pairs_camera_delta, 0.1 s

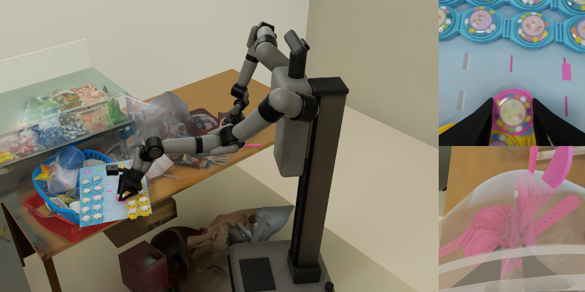R 79 -53 2305, 1 82 57, -87 -27 40, 19. L -370 187 1770, -57 76 31, -28 -54 80, 38. Camera 1322, 0 -83 -56

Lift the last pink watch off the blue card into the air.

R: position x=-8 y=-3 z=+1 rotation rx=-0.3 ry=+0.1 rz=+0.4 grip=+1 | L: position x=+2 y=+3 z=+3 rotation rx=+0.1 ry=+0.4 rz=-0.4 grip=-10
